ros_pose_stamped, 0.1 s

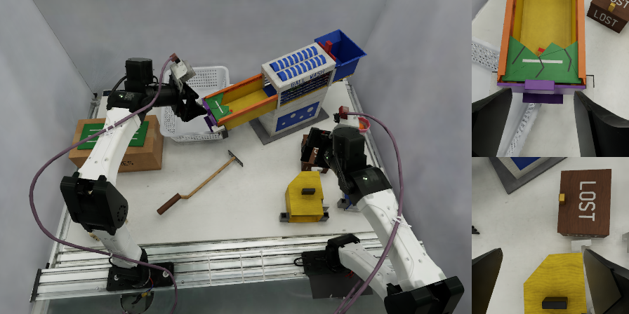R 285 -262 216, 84 0 -54, -12 -97 -20, 84. L 436 87 294, 35 -87 -35, -93 -38 0, 64. Camera -141 10 932, 51 -3 -86, -7 -100 -1
right_pose: {position: {x: 0.2853, y: -0.2618, z: 0.2160}, orientation: {x: -0.870, y: 0.103, z: -0.478, w: 0.058}}
right_gripper: {position: 0.0836}
left_pose: {position: {x: 0.4361, y: 0.0871, z: 0.2939}, orientation: {x: 0.684, y: -0.458, z: 0.471, w: 0.318}}
left_gripper: {position: 0.0641}

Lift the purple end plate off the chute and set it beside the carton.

right_pose: {position: {x: 0.2854, y: -0.2618, z: 0.2160}, orientation: {x: -0.870, y: 0.103, z: -0.478, w: 0.058}}
left_pose: {position: {x: 0.4418, y: 0.0797, z: 0.2814}, orientation: {x: 0.679, y: -0.460, z: 0.474, w: 0.321}}
